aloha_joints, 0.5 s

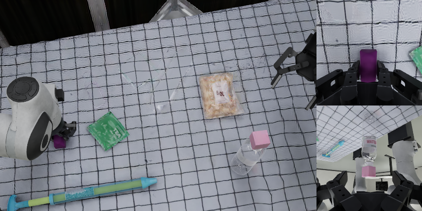R joints -32 27 8 -93 18 65 -22, 435 -363 265, -58 63 -52, -73 -68 0, 85. L joints 26 27 -25 -130 25 153 -59, 526 237 23, 0 0 -100, -9 -100 0, 28. Camera 121 15 1109, 38 -7 -92, -18 -98 0
[0.457, 0.474, -0.436, -2.274, 0.443, 2.671, -1.035, 0.33, -0.563, 0.465, 0.133, -1.621, 0.315, 1.130, -0.392, 1.00]

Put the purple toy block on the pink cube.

[0.523, 0.345, -0.527, -2.292, 0.323, 2.564, -0.952, 0.00, -0.563, 0.465, 0.133, -1.621, 0.315, 1.130, -0.392, 1.00]
